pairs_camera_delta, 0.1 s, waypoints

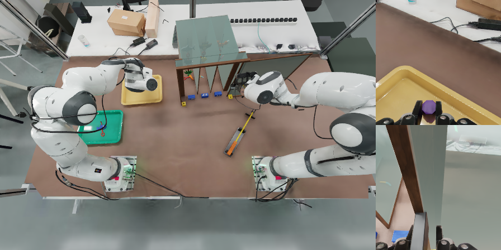R 329 -281 982, -11 -43 90, 99 -16 4, 24. L -371 -355 1093, -49 -36 80, 76 -62 18, 17. Camera 1051, -2 -32 -95

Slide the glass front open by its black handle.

R: position x=+24 y=+3 z=-8 rotation rx=+0.2 ry=+0.9 rz=+1.3 grip=-1 | L: position x=+0 y=+0 z=+0 rotation rx=+0.0 ry=-0.3 rz=+0.1 grip=-17
